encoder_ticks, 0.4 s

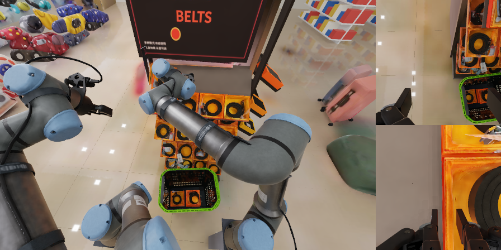R joints -40 -110 -73 -79 52 -218, 659 13 1228, 54 -31 -79, -82 2 -57, 24. L joints -45 -53 -110 -86 71 41, 369 364 1306, 48 1 -88, -1 -100 -2, 88. Camera -48 -45 1777, 64 4 -77, 8 -100 1
1589,793,1219,1153,2643,-427,24,1534,1446,802,1075,2856,2513,88

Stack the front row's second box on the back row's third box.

1587,789,1216,1162,2644,-430,24,1534,1446,802,1075,2856,2513,88
